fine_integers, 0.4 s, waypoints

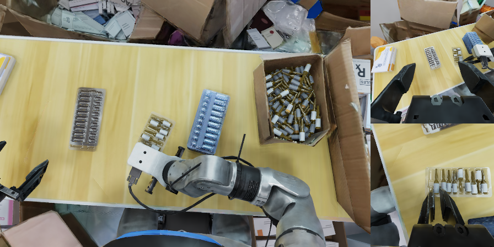R 176 78 25, 20 52 -83, 93 -37 -1, 9. L 166 281 207, 75 -32 -58, -37 -93 4, 82. Camera 113 -3 753, 22 1 -98, 4 -100 0
17621,7773,2550,-22556,-15160,-6870,875,16630,28079,20727,25831,-4675,13126,8155

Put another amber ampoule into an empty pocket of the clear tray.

17831,7855,2289,-22482,-15269,-6948,2375,16606,28071,20713,25815,-4674,13141,8204
